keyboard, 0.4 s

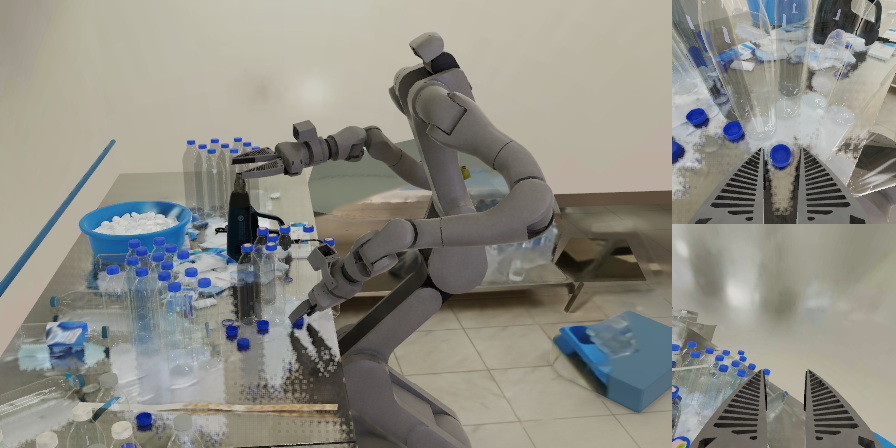R -241 505 1810, -86 7 -51, -49 -36 79, 52. L -84 819 1600, -49 71 51, 71 -1 70, 45. Base. Camera 845, 0 34 94, 100 0 0

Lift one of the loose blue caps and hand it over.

L> a7 f7 w3 k1 q1 x5
